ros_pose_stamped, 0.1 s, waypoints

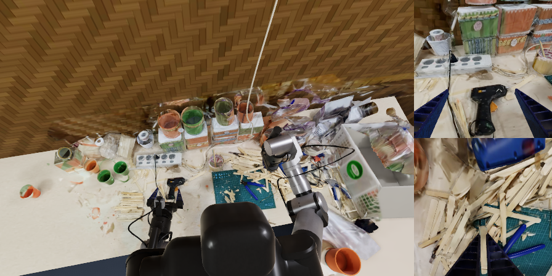R 420 -286 74, 2 -3 -100, -98 -18 -1, 10. L 335 210 104, 95 -15 -28, -15 -99 2, 103. Camera 53 30 1275, 42 -3 -91, -9 -100 -1
right_pose: {position: {x: 0.4204, y: -0.2861, z: 0.0737}, orientation: {x: 0.767, y: -0.641, z: 0.016, w: 0.004}}
right_gripper: {position: 0.0103}
left_pose: {position: {x: 0.3351, y: 0.2104, z: 0.1035}, orientation: {x: 0.799, y: -0.056, z: 0.597, w: 0.052}}
left_gripper: {position: 0.1034}

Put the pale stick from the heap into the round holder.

right_pose: {position: {x: 0.4306, y: -0.2580, z: 0.0980}, orientation: {x: 0.806, y: -0.589, z: 0.065, w: 0.006}}
right_gripper: {position: 0.0000}
